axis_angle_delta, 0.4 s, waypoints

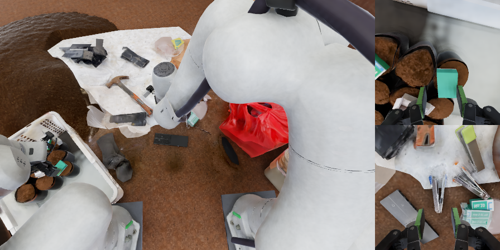R 453 38 79, 0 1 -100, 75 -67 -1, 46. L 230 504 128, 0 -1 -100, -57 -82 1, 52. Camera 69 15 883, 38 -7 -92, -8 -100 5

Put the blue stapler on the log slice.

right position: 0.0 0.0 0.1; gripper: 4.6
left position: -0.7 -0.3 11.7; rotation: 0.44 -0.12 0.89 0.3; gripper: 5.2
